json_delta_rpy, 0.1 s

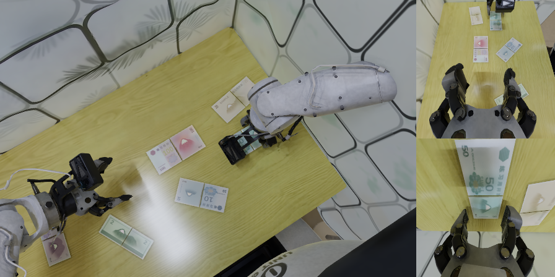R 345 -206 18, 0 -1 -100, 100 0 0, 77. L 407 161 148, 0 -84 -54, -100 0 0, 81. Camera 224 33 912, 20 -12 -97, -53 -85 0

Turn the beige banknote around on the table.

{"right": {"position": {"x": 13.7, "y": 2.5, "z": 11.9}, "rotation": {"roll": -0.2, "pitch": 0.5, "yaw": 1.7}}, "left": {"grip": 0.68}}
